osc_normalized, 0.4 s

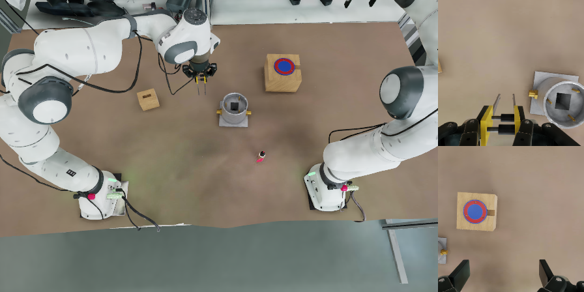R 529 -558 509, 5 -1 -100, 3 -100 2, 87. L 398 36 273, 10 0 -100, 4 -100 0, 40. Camera -260 -12 1160, 36 -2 -93, -4 -100 1

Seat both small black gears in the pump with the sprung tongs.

[0.000, 0.000, 0.000, 0.000, 0.000, 0.000, -0.99, 0.064, 0.283, 0.005, -0.001, -0.009, 0.066, 0.09]
